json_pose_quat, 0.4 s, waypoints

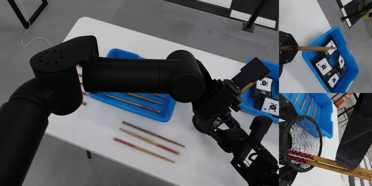R 515 -55 94, 64 66 -41, 55 -75 -36, 86. L 551 -101 191, 58 -34 -74, -55 -83 -5, 6. Camera 136 43 835, 42 18 -89, 40 -92 0
{"right": {"position": [0.515, -0.055, 0.094], "rotation": [0.309, -0.822, -0.165, -0.449], "gripper": 0.086}, "left": {"position": [0.551, -0.101, 0.191], "rotation": [0.084, 0.890, -0.276, 0.352], "gripper": 0.006}}

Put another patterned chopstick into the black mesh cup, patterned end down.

{"right": {"gripper": 0.045}, "left": {"position": [0.547, -0.101, 0.183], "rotation": [0.087, 0.890, -0.278, 0.350], "gripper": 0.016}}
